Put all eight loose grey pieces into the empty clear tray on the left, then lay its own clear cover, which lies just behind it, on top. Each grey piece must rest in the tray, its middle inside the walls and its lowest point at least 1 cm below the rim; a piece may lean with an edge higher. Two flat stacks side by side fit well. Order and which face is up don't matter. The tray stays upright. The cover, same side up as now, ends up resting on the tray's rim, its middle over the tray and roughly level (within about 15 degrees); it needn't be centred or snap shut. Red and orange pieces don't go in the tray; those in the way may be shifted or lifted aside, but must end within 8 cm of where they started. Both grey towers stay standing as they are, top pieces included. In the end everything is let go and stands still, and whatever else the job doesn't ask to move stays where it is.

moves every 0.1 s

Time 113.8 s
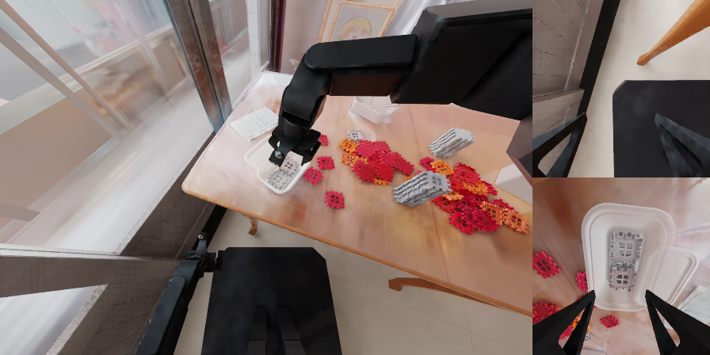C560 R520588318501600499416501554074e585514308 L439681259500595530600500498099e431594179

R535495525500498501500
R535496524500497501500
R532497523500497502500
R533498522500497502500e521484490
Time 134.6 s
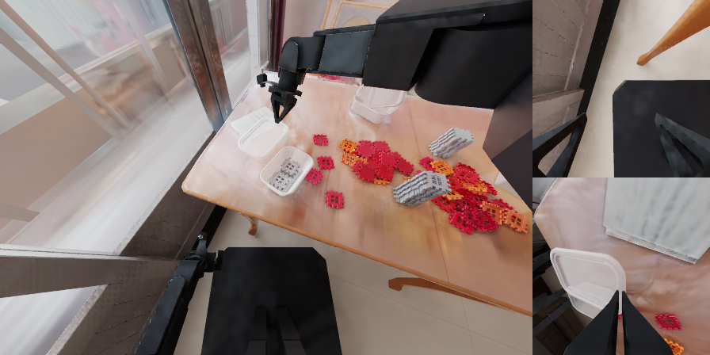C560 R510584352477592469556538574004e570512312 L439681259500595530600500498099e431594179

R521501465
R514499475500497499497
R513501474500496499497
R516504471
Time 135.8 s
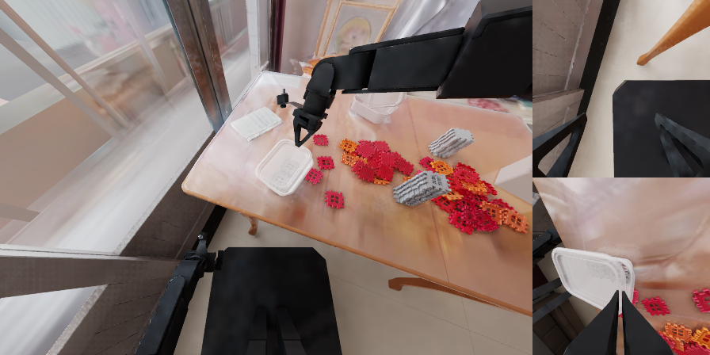C560 R524585326476592468554540574004e596507303 L439681259500595530600500498099e431594179

R507505492
R506508496
R504510499
R504512499
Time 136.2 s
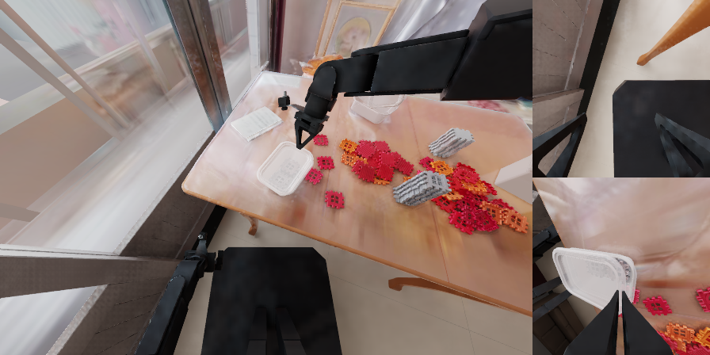C560 R525585325476592469554540574004e597507303 L439681259500595530600500498099e431594179

R504514499
R504513499
R503511498
R503508500
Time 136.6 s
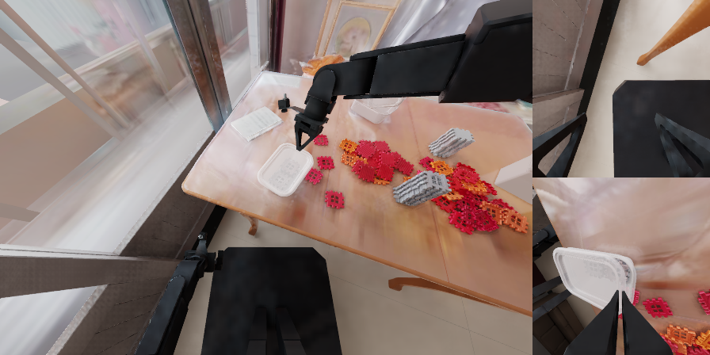C560 R525587324476592469554539575004e597508303 L439681259500595530600500498099e431594179

R503508500
R503508500
R503508500
R502506500
R501503500
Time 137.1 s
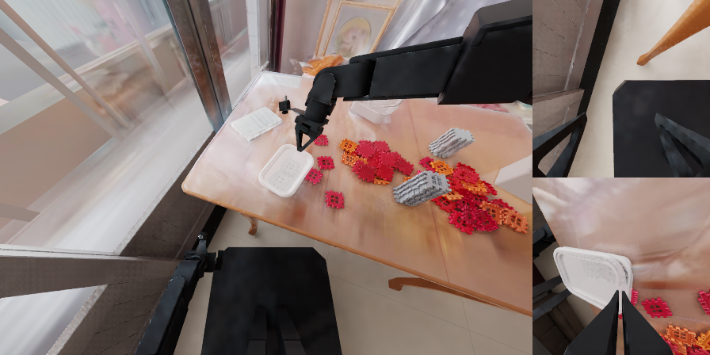C560 R526588325477592469554539574004e597508303 L439681259500595530600500498099e431594179

R501502500
hold
R501501500500500499514
R500501500500500500513
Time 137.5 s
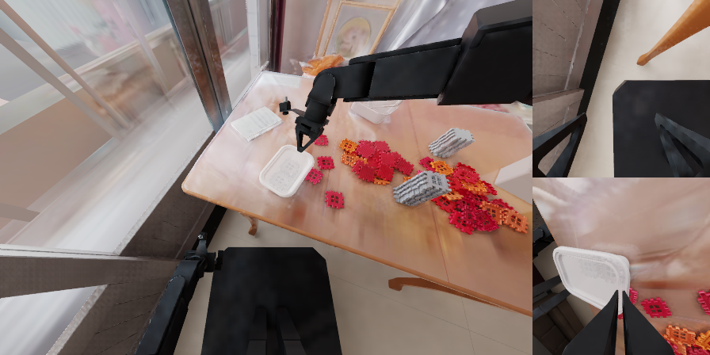C560 R526589325477592469555539574010e597508303 L439681259500595530600500498099e431594179

R499500500500500500511
hold
R499498500
R499498500
R499489500
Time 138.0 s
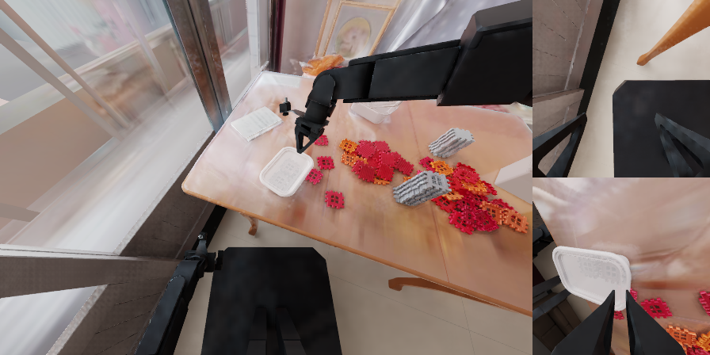C560 R526589324478592469555539574015e597508303 L439681259500595530600500498099e431594179

R499480500
R499460497501500501513
R499444492501500502513
R499435491502499503519
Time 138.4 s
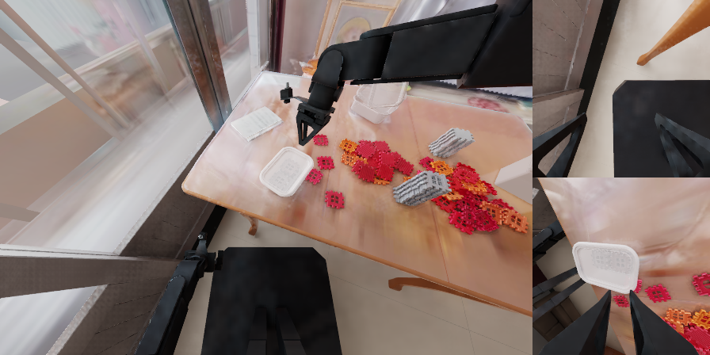C560 R526575323479592468556538574030e598501301 L439681259500595530600500498099e431594179

R502437491501499502513
R500462493501499502508e512487489
R499484497e508499495
R500499496
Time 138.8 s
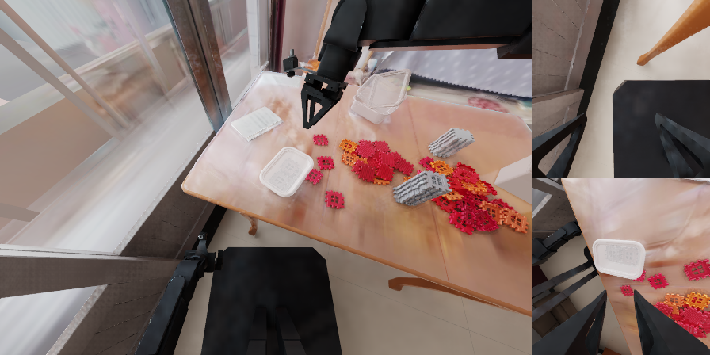C560 R526562322477593470555538575039e601494297 L439681259500595530600500498099e431594179

R502500496
R502499497
R502499497
R501499498
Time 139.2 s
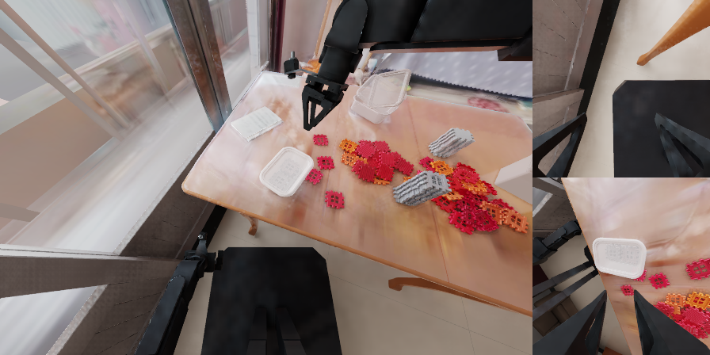C560 R526563321477592469555538574039e602495297 L439681259500595530600500498099e431594179

hold
hold
hold
hold
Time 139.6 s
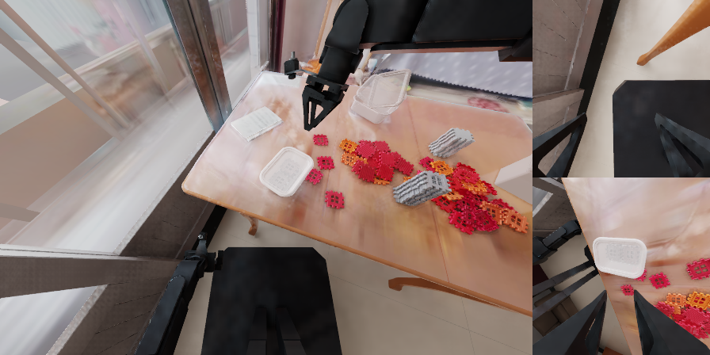C560 R526563321477592469555539574039e602495297 L439681259500595530600500498099e431594179

hold
hold
hold
hold
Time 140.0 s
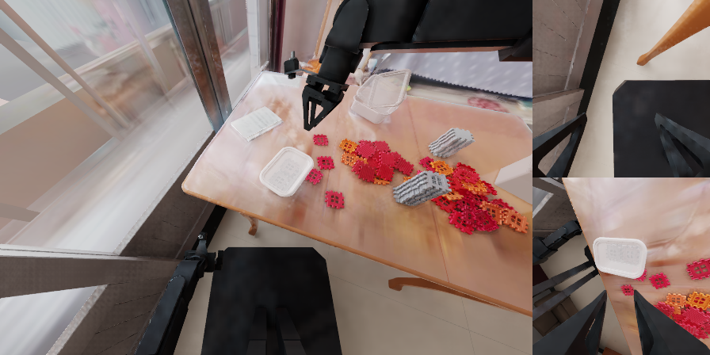C560 R526563321477592469555539574039e602495297 L439681259500595530600500498099e431594179

hold
hold
hold
hold
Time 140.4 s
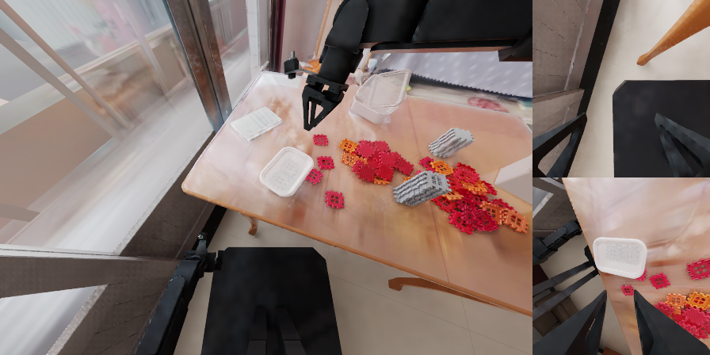C560 R526563321477592469555539574039e602495297 L439681259500595530600500498099e431594179

done
